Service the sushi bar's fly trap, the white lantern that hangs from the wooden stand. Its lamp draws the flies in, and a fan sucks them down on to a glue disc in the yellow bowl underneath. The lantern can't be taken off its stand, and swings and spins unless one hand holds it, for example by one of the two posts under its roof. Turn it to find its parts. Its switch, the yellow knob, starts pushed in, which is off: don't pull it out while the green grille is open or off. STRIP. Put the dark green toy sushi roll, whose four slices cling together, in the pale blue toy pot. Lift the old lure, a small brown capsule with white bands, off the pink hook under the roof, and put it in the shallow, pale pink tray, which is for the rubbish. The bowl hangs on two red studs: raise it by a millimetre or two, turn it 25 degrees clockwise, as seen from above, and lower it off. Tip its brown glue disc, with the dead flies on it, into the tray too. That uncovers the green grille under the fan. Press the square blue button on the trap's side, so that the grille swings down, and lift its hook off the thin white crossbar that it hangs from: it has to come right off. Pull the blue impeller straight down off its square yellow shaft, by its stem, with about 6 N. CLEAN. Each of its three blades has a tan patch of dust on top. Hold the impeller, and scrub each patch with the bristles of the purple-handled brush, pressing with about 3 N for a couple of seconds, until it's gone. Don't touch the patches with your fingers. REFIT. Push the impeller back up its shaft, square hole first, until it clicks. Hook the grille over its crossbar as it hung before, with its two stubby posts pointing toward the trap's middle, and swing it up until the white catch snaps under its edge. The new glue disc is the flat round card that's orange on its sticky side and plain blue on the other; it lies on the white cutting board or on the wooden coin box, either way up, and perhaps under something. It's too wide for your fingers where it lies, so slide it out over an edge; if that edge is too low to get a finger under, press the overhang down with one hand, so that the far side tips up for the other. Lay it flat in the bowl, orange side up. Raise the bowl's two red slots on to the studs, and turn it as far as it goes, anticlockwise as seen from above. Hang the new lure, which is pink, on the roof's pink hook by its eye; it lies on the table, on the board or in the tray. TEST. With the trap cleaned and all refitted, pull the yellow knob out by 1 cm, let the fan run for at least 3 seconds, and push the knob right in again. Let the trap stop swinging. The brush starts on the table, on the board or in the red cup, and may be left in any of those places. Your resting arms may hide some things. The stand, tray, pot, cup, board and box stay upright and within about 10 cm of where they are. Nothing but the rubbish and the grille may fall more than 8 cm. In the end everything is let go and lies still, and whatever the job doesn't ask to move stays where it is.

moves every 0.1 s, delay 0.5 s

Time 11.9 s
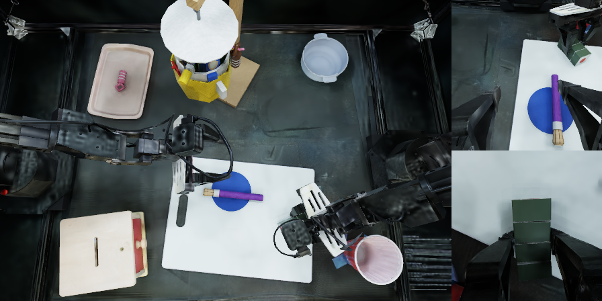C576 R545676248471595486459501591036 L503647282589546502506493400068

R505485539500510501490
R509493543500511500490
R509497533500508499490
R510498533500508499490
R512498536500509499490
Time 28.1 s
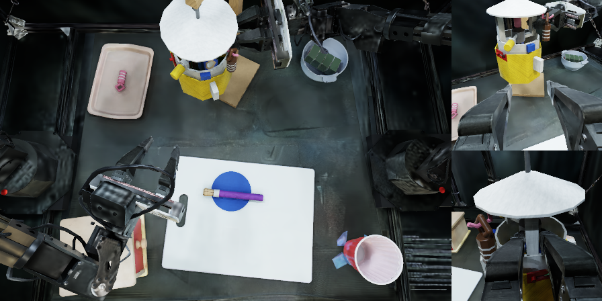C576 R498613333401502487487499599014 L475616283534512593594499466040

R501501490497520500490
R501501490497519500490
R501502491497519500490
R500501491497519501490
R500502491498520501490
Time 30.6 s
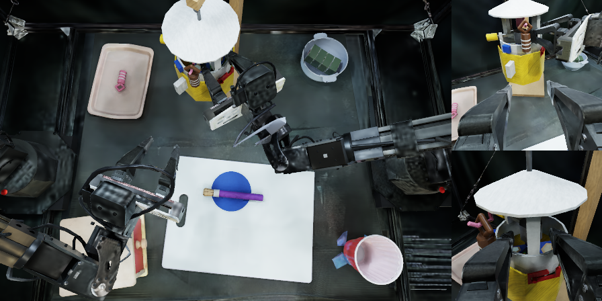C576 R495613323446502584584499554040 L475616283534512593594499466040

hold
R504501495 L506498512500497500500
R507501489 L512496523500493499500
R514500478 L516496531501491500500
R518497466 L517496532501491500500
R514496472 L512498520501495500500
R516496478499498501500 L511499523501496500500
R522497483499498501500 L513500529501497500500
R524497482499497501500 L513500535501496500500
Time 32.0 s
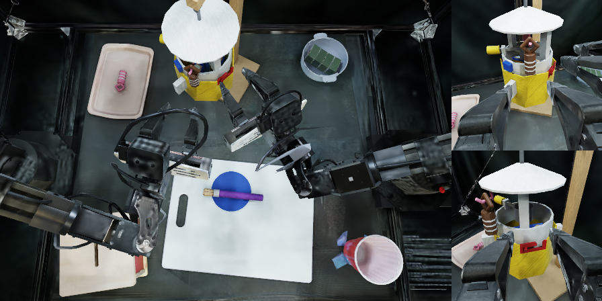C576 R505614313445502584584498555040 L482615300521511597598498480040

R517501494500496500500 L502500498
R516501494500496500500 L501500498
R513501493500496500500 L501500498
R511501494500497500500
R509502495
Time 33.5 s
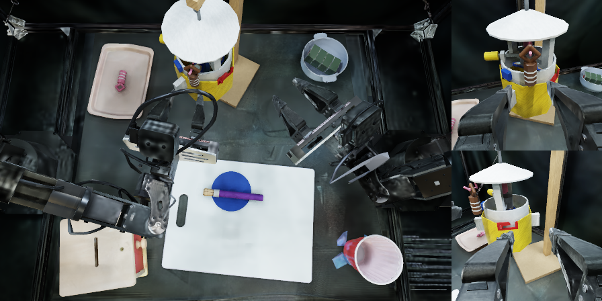C576 R526612307436501576576499564040 L484615305519510598598498481040

R499501499
hold
hold
L502501508
L504502515
L503503519
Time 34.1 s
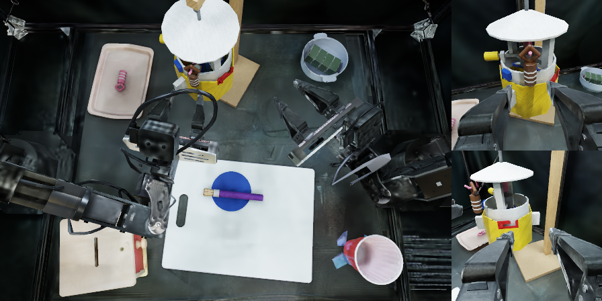C576 R527613307435501576576499565040 L484615305519510598598498481040

L501502516
L500503514
L500504512
L500504513
L499504513
L499505513
L499505513
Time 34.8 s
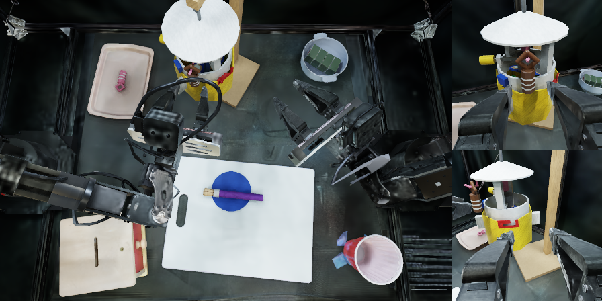C576 R527613307435501576576499565040 L486615309520510597598497480040

L499505512
L498505509
L497504506
L497504504
L497504504
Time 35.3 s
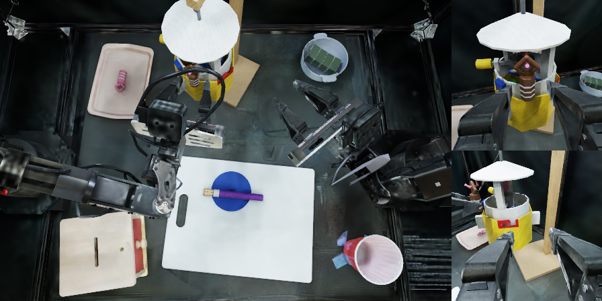C576 R527613307435501576576499565040 L487615312520510597598497480040

L497504504500500502460
L497504504500500502460
L497503504500499501474
L497502503500499501484
L498501502500499501484
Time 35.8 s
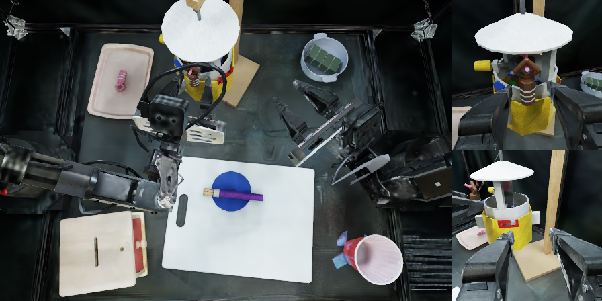C576 R527613307435501576576499565040 L487615314520510597598497480040

L499501501500500500484
hold
hold
hold
hold
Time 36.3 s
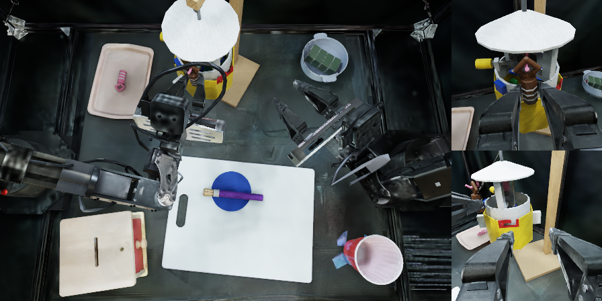C576 R527613307435501576576499565040 L487616315520510597598498480017

hold
hold
hold
hold
hold
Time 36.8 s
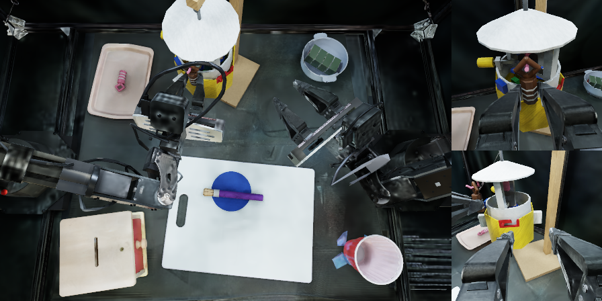C576 R527613307435501576576499565040 L487616315519510598598499481017

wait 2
L500497498
L499494497
L499491496
L499489495
L500491495
L501493496
L501491494
L500488490
L500485488
L500484488
L500487491
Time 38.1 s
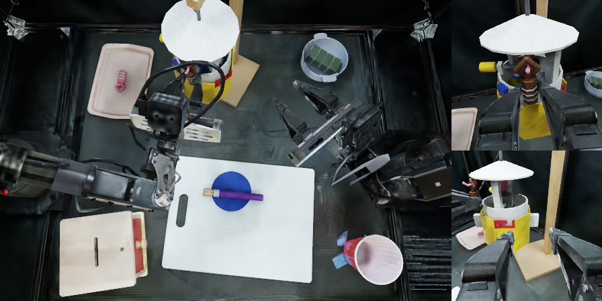C576 R527613307435501576576499565040 L486615314519510598598500481017

L501491493
L501495495
L501495495
L502495494
L502496494
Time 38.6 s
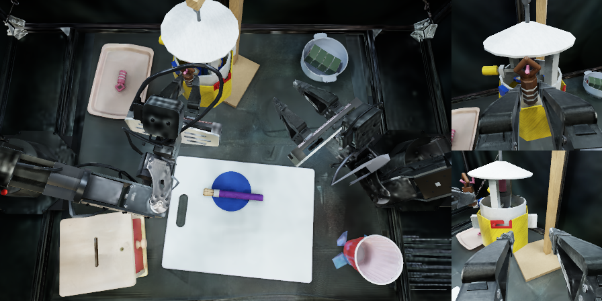C576 R527613307435501576576499565040 L485612312519510598598500481017

L501496494
L501497495
L501498494
L501498494
L501498492
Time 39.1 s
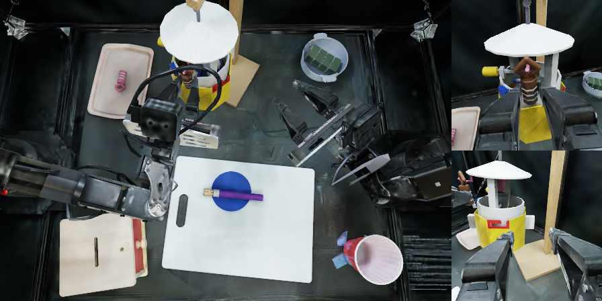C576 R527613307435501576576499565040 L485611311519510598598500481017

L500499490
L500499489
L500500489
L500500491
L501500493
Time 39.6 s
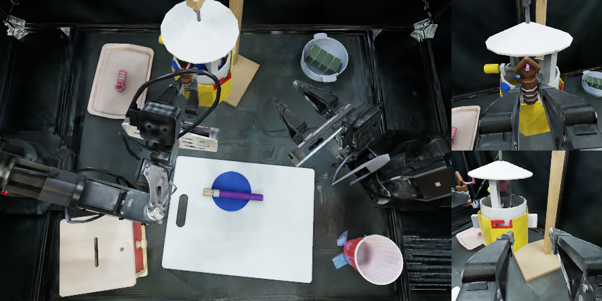C576 R527613307435501576576499565040 L484611309519510598598500481017

L502500496
L502500497
L502500497
L502500497
L502500497
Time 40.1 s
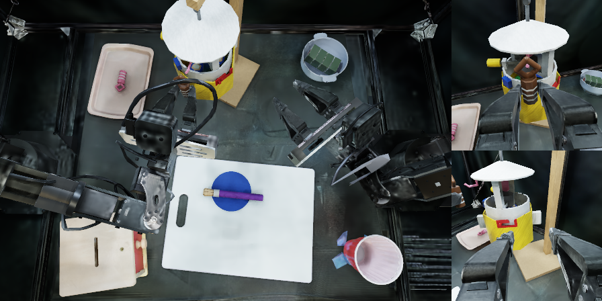C576 R527613307435501576576499565040 L484611306519510598598499481017

L502500498
L501501499
hold
hold
hold
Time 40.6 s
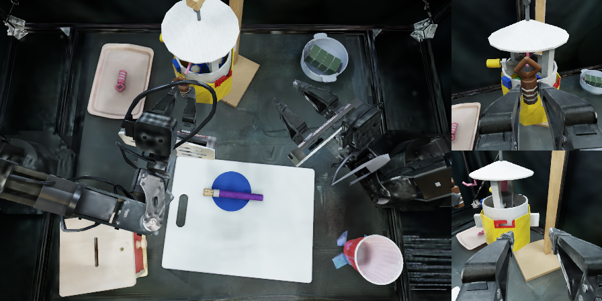C576 R527613307435501576576499565040 L484611306519510598598499481017

hold
hold
hold
hold
hold
hold
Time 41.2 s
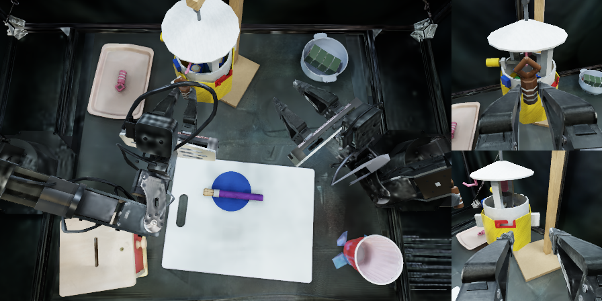C576 R527613307435501576576499565040 L484611305520510598598499481017

L498502501501503502490
L496504502502506504490
L491509505503512507490
L487510507504516509490
L484513509504518510490
L482514510504519511490
L481517512503519511490
L479519514502519512490
L476522516501518512490
L475524516501518512490
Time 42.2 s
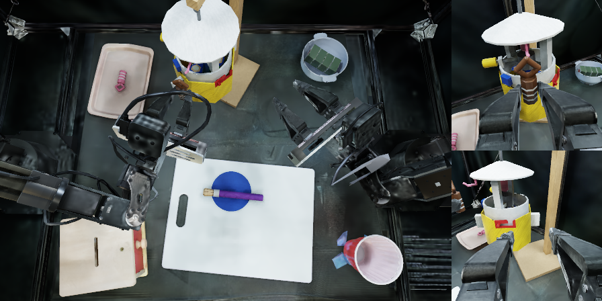C576 R527613307435501576576499565040 L482615306533509594594508466017

L472528517500517513490
L470531518499516514490
L477523513500511511490
L476524513500508511490
L474529513499509513490
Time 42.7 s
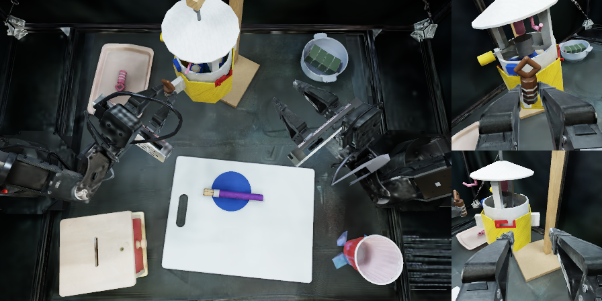C576 R527613307435501576576499565040 L474622310558514580577522440017

L473529515498507513490
L471531516498506515490
L470532515497505516490
L472530514497504515490
L470532515496503517490
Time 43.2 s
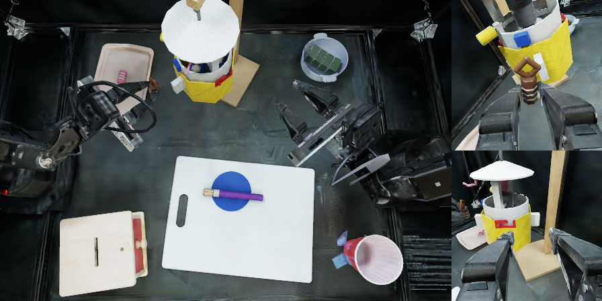C576 R527613307435501576576499565040 L464631315571525566558531425017

L469534515495503519490
L475528511495501515490
L474529511494501516490
L472531510492502518490
L472528513490501516490
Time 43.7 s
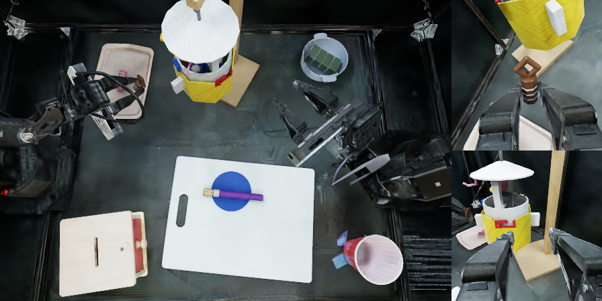C576 R527613307435501576576499565040 L454640322571540558544539419017

L479523512490500513490
L483519510490500511490
L484518509491501511490
L481520515488503514490
L478523519485504516490
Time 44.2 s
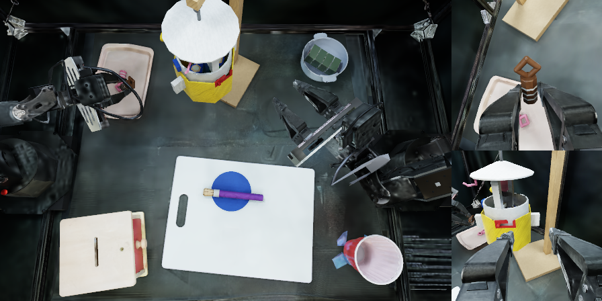C576 R527613307435501576576499565040 L443651327561561551529543414017

L479521525484504515490
L482518526484505514490
L487513528485506513490
L490510530487506513490
L493507534488506513490
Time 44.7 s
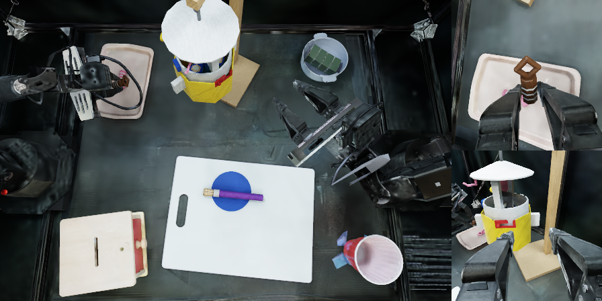C576 R527613307435501576576499565040 L436658331552575540519536409017

L495505538488507513490
L496503528491504509490
L497505524492503508490
L498506524493503507490
L498506523493503507490
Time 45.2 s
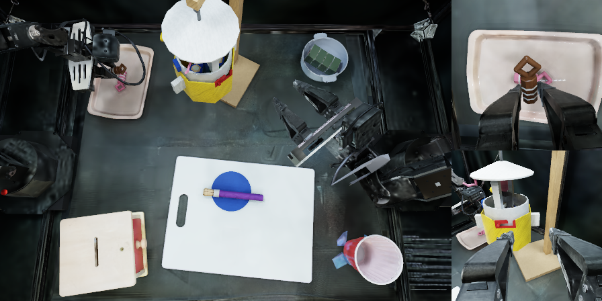C576 R527613307435501576576499565040 L429665344534593516501516401017

L497504516495501504490
L498507508497499501490
L498511504
L498512502
L498510502499498500490
